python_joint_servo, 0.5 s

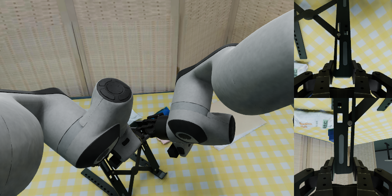R joints 24 5 1 -140 131 144 -13, 504 50 203, 52 73 -44, -80 60 5, 27. L joints -10 -22 -10 -159 24 142 50, 390 161 209, 22 24 -94, -74 67 0, 26. Camera -42 38 798, 76 -4 -65, -9 -100 -4
right.servo_j([0.426, 0.086, 0.012, -2.450, 2.291, 2.516, -0.235])
right.gripper.move(0.027)
left.servo_j([-0.181, -0.383, -0.166, -2.769, 0.411, 2.482, 0.864])
left.gripper.move(0.026)

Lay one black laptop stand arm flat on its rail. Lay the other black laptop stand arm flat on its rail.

right.servo_j([0.486, 0.268, 0.090, -2.197, 1.955, 2.821, 0.181])
right.gripper.move(0.000)
left.servo_j([-0.217, -0.147, 0.065, -2.600, 0.104, 2.484, 1.280])
left.gripper.move(0.000)
